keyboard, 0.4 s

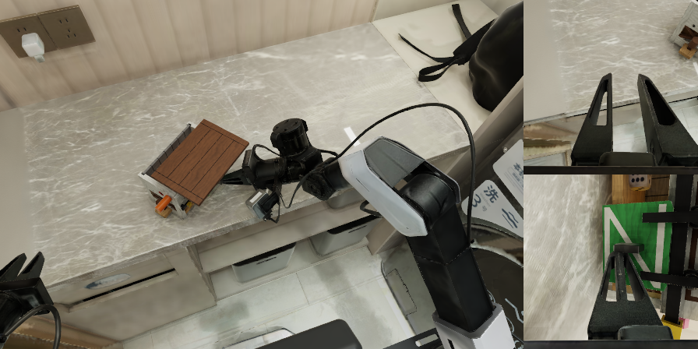R -76 643 377, -92 38 5, -36 -90 23, 0. L -335 484 148, -12 50 86, 99 0 14, 22. Camera 675, 0 85 52, 100 0 0

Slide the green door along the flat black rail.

R> a14 s21 L> x1
